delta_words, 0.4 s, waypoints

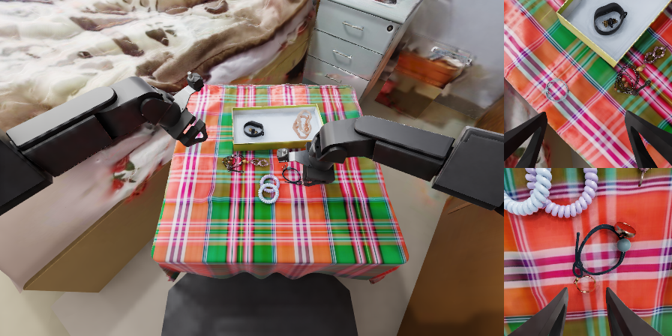R 154 543 288, -12 99 2, 9 -1 100, 39. L -150 445 377, 32 89 34, 71 1 -71, 82. Base. Camera 568, 0 86 50, 100 0 0

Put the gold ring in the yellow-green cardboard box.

R left 1 down 4 tipaway 0 close 1 L right 0 B500500500
